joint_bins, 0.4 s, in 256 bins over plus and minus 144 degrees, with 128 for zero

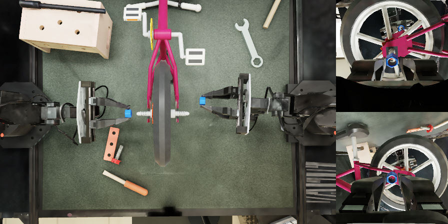R joints -4 -9 70 1 -48 -170, 30 -95 150, 7 97 -21, -97 11 20, 19. L joints -1 -5 74 0 -68 -175, -1 105 178, -1 -100 0, 100 -1 7, 19. Camera -4 5 704, 1 -1 -100, -1 -100 1

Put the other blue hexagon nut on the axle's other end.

131 134 125 128 118 126 54 128 128 128 128 128 128 54
